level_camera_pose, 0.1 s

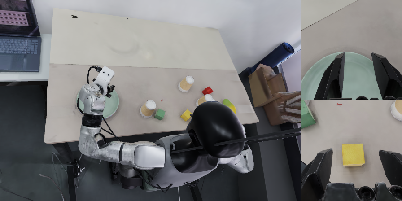R 447 715 359, -52 67 52, 71 0 71, 57. L 22 680 422, 40 61 68, 88 -5 -47, 33. Camera 806, 26 85 46, 96 -29 0
R612679340448567552571500571057 L505670356540561568588495453033

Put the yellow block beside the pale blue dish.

R612679339447568551571501571056 L497672353527565570594496467032
